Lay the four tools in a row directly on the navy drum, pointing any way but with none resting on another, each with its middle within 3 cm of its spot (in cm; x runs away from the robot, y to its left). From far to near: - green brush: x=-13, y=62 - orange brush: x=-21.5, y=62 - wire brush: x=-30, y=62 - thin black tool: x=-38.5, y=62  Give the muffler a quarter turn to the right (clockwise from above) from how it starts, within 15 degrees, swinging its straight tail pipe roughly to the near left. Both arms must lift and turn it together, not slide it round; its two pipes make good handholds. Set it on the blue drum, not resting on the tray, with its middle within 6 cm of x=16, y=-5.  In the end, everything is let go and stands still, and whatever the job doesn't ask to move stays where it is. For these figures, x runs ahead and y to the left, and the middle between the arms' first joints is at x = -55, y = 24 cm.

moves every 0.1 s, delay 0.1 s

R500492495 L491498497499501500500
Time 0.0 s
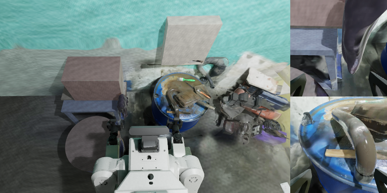C561 R575835383500535594600502499089e569824224 L448836379496537593600500505089e459823220

R498485489 L480496495498502501500
R502476486499491499500 L459490490497504502500
R503484487498489499500e535493490 L467492492498502502500
R509482487497486497500e551492492 L460490489498503503500
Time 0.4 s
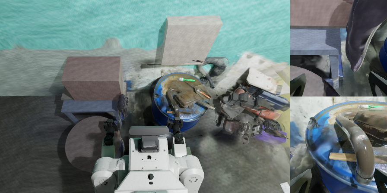C561 R575827381493535593600501507089e574823223 L436833376498539592600501501089e453822218

R504486490498488498500 L480495493498504500500
R504490494498485498500 L460490488496504501500
R510495498497482498500 L468493492497503503500
R520492501495471496500 L455487488497504503500
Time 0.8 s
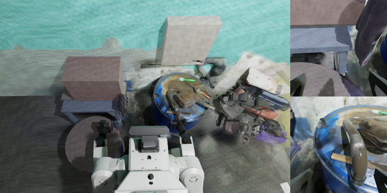C561 R578821379475538589596500527089e593820224 L425830372504542591600500496089e442819216

R524496505496471494464 L446487483496507502500
R525500508496471495464e585475529 L456490487497504502500
R523500509497477496477e568478527 L478496496498500504500
R526501512497477496500e566476531 L479497492497504500500
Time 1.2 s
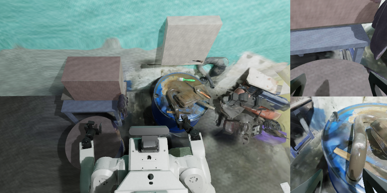C561 R584822380455543578586498551050e614814230 L411826367508545589599504489089e428814213

R528502513497477496500e564473534 L477496492497503499500
R522502510497483497500e547479527 L474496497499499503500
R523507513498483497500e544478532 L470496492497504502500
R527511517498481496500 L477497491497504499500
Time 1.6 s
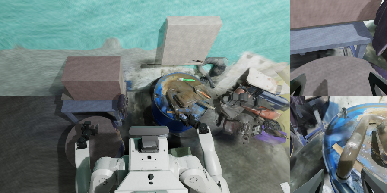C561 R592822384440547564571496570052e632806242 L407824364517546587598498482089e422811212

R530515521497480496500 L448490488496502504500
R532513521497479496500 L468494492497503502500
R529511522498481496500 L458492488496504501500
R528509520498484497500 L468494492497502502500e486493502
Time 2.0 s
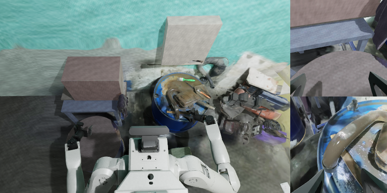C561 R603828392427553544549496587052e645799258 L391820360519550584598500478089e414807211

R517506512499490498500 L481499496e497500503
R513506511499491499500 L469494493498503501500
R511509510499489499500 L477494493498504498500
R516514509497489498500 L474496497499499503500
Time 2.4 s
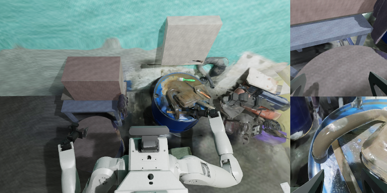C561 R607831396422555530534498594052e649794271 L380818356522553582597499474089e409804211

R519506514499490498500 L471494493498502502500e490496505
R519506515499488498500 L459490486496506500500e481490507
R512503511500492499500 L447489488497502502500
R505503505500497500500 L459491494497501503500
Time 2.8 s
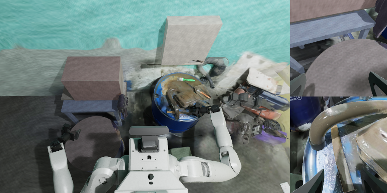C561 R614833402420557519522498597052e650793281 L365814351524556580596500471089e403800212

R500503499 L488497498
R498506495 L495500499e501503503
R498506495 L497501499e505506503
R497506495 L496502499
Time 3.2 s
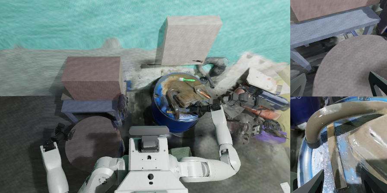C561 R615832403420557520522497597052e649793284 L365814351527557577594500467089e399798213

R497506495 L496500500
R499504496 L496500500
R499504497 L497500500
R498504497 L497501500
R498504497 L497500501
R498503497 L497500500
R499503497 L497500500
R499504497 L497500500
R498504497 L497500500
R498504497 L497500500
R498504497 L497501500
R498503497 L498501500
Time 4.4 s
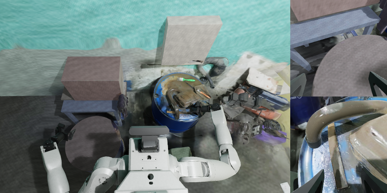C561 R615832403420557520522498597052e649793284 L364814351527557578594500467089e399799214

R498504497
R499504497
R499504497
R496510497
R494517496
R489528497499499500500
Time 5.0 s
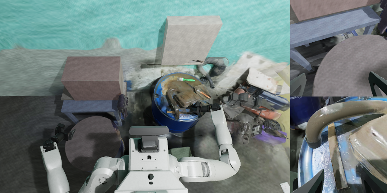C561 R614833402420557519521497598052e648794284 L364814351527557578595500467089e400799214

R485539498
R485536500
R487527501500499502500
R492516502
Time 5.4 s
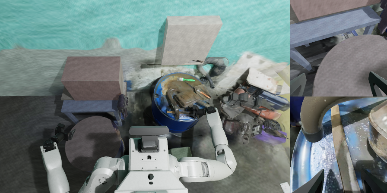C561 R608848400420557516520500598052e645798284 L364814351527557578595500468089e400799214

R494511503
R497507501500500500460
R499504500500500500460
R498502500500500500460
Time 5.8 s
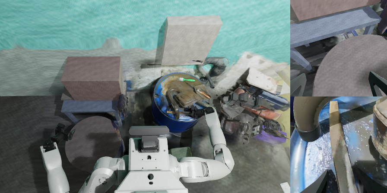C561 R608849402420557517520499598023e643800286 L364814351527557578595500468089e400799214

R498503500500500500478
R498503499500500500478
R498503499500500500478
R505497496
R511492494
R523494489
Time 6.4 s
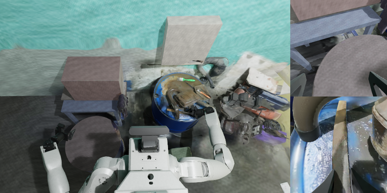C561 R609849402420557518520498598022e644799285 L364814351527557578595500468089e400799214

R535493486
R539497483
R539501482
R539500478
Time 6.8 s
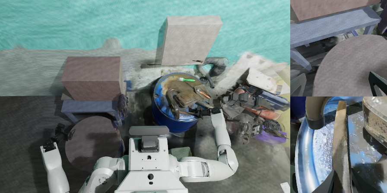C561 R623845398420557518520498598022e649794282 L364814351527557578595500468089e400799214

R541497475e518479486
R536489473e523472482
R532481473
R519478481
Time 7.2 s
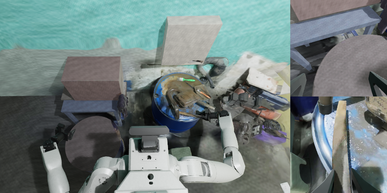C561 R638841389420557518521498598022e655787277 L364814351527557578595500468089e400799214

R507479488
R501490493e509485495
R498498495e505491498
R501501497
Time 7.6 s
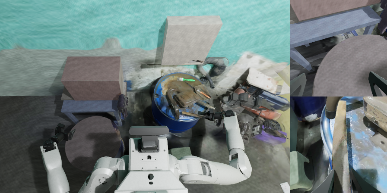C561 R640834387420558517520498598022e659781274 L364814351527557578595500468089e400799214

R500503497
R499503498
R499503498
R499502499
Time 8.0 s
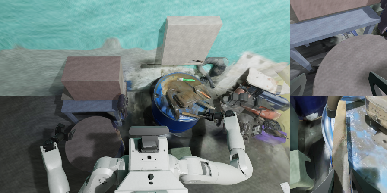C561 R640834387420558517520499598022e660779273 L364814351527557578595500468089e400799214

R499502499
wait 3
R498492496497501502490
R496483493495502504490
R481470490493503505490
R469460489492503504490
R451459489492502503490e514472482
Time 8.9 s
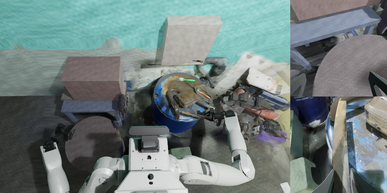C561 R634824385417554517525507597022e662776270 L364814351527557578595500468089e400799214

R441464488492501502490e510478484
R434469487493500501490
R432472488496500501490
R433478489497501501490
